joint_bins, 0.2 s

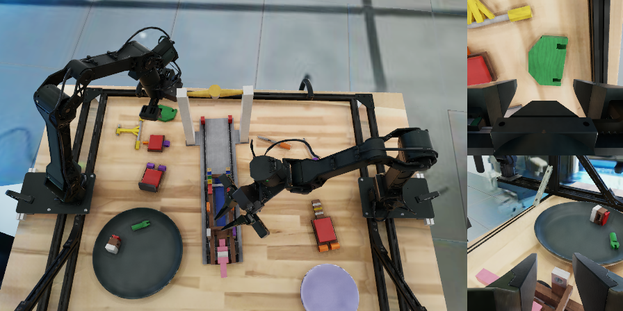R joints 2 100 52 26 -30 -12, -108 12 162, -54 77 -34, 83 56 -4, 27. L joints 60 115 83 -56 6 66, 295 217 60, -4 -12 -99, 97 -22 -1, 72. Camera -307 -1 1037, 40 -1 -92, 1 -100 2

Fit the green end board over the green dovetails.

128 126 119 145 143 146 89 119 135 135 124 113 127 230
